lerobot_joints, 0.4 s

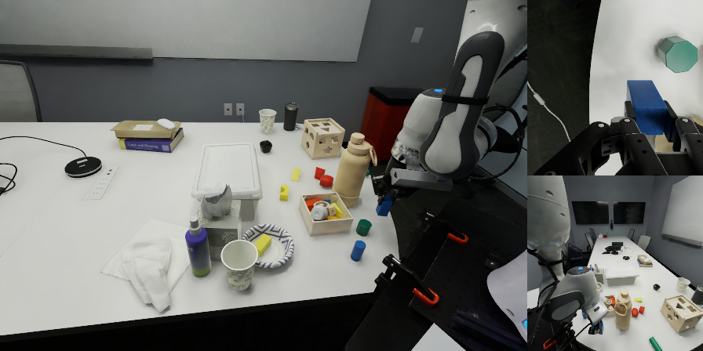R joints -17 29 -17 -157 -27 193 45, 321 -188 109, 7 -8 -99, 79 62 1, 29. Camera 178 515 605, 56 -60 -57, -71 -71 4
{"j1.pos": -17.2, "j2.pos": 28.9, "j3.pos": -16.6, "j4.pos": -157.2, "j5.pos": -26.6, "j6.pos": 193.3, "j7.pos": 45.2, "grip.pos": 33}

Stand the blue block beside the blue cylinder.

{"j1.pos": -10.5, "j2.pos": 15.5, "j3.pos": -10.4, "j4.pos": -160.9, "j5.pos": -36.2, "j6.pos": 184.4, "j7.pos": 34.7, "grip.pos": 0}
